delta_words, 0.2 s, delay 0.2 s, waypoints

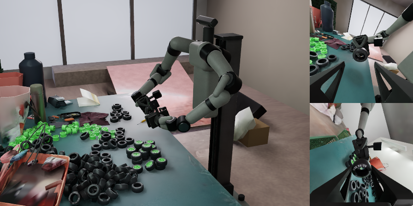R -27 676 1759, 34 0 -94, -47 -86 -17, 50. L -8 675 1697, -35 0 94, 88 -34 33, 73. Camera 827, 0 34 94, 100 0 0

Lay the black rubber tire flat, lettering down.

R left 1 up 1 near 1 tipaway 0 close 7 L down 2 away 4 tipaway 0 open 1
